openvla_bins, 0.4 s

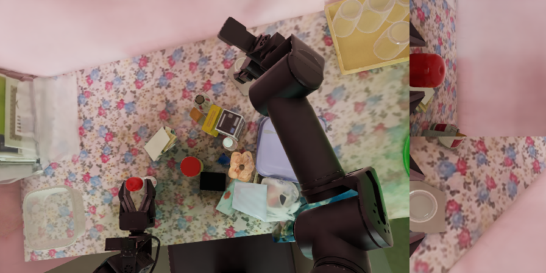R 109 -193 800, -22 -16 96, 51 -86 -2, 63. L -186 130 825, -6 -97 22, 97 -10 -21, 55. Camera 870, -22 -11 -97

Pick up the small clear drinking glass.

128 128 140 128 128 128 149 128 128 128 128 128 128 133
